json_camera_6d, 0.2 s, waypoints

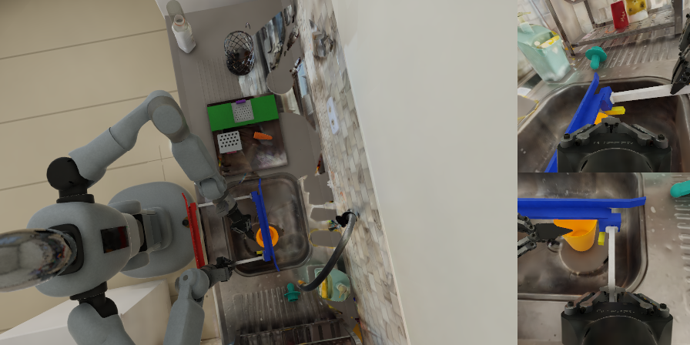R -95 367 1415, 40 3 92, 20 97 -12, 10. L -16 273 1417, 52 75 40, -85 46 25, 0. Camera 1456, 1 -9 -100
{"right": {"position": [-0.095, 0.367, 1.415], "rotation": [0.893, -0.232, -0.384, 0.201, 0.972, -0.120], "gripper": 0.010}, "left": {"position": [-0.016, 0.273, 1.417], "rotation": [-0.001, 0.469, -0.883, -0.852, 0.463, 0.246], "gripper": 0.000}}

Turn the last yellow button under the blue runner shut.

{"right": {"position": [-0.095, 0.367, 1.415], "rotation": [0.893, -0.232, -0.384, 0.201, 0.972, -0.120], "gripper": 0.000}, "left": {"position": [-0.019, 0.281, 1.430], "rotation": [-0.018, 0.470, -0.883, -0.822, 0.495, 0.280], "gripper": 0.000}}
